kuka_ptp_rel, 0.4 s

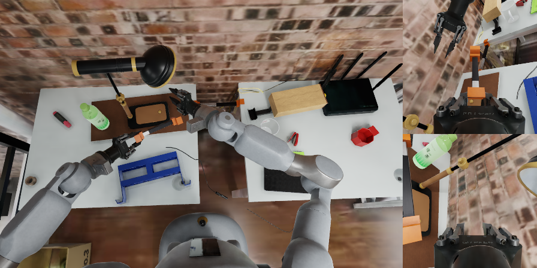R joints -8 63 -41 94 -4 -26 -19, 635 110 253, 66 64 -39, 56 -7 83, 36. L joints 119 -7 -61 -118 -23 2 20, 475 234 214, 63 -57 -53, -74 -26 -61, 30. Camera 168 5 1148, 31 -1 -95, -4 -100 0

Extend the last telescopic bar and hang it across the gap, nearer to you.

R: PTP_REL {A1 19.15, A2 -3.77, A3 -18.82, A4 6.29, A5 21.41, A6 2.52, A7 -2.69}
R: GRIP(36.5)
L: GRIP(0.0)
